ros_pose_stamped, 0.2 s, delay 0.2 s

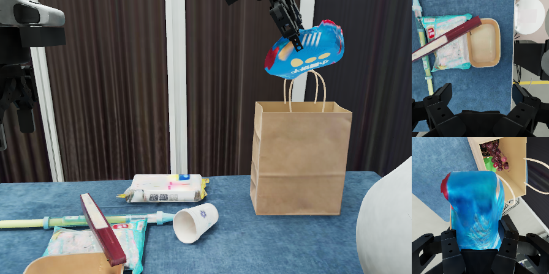R 526 -234 421, 3 -52 -85, 92 -32 23, 53. L 325 244 296, -3 -1 -100, -100 -1 3, 85. Camera -186 -27 462, 95 -3 -32, -3 -100 0
right_pose: {position: {x: 0.5260, y: -0.2341, z: 0.4210}, orientation: {x: 0.802, y: 0.532, z: -0.139, w: 0.235}}
right_gripper: {position: 0.0525}
left_pose: {position: {x: 0.3250, y: 0.2444, z: 0.2958}, orientation: {x: 0.709, y: -0.705, z: -0.009, w: 0.015}}
left_gripper: {position: 0.0849}

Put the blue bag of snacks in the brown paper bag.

right_pose: {position: {x: 0.5881, y: -0.2455, z: 0.4453}, orientation: {x: 0.741, y: 0.619, z: -0.167, w: 0.200}}
right_gripper: {position: 0.0526}
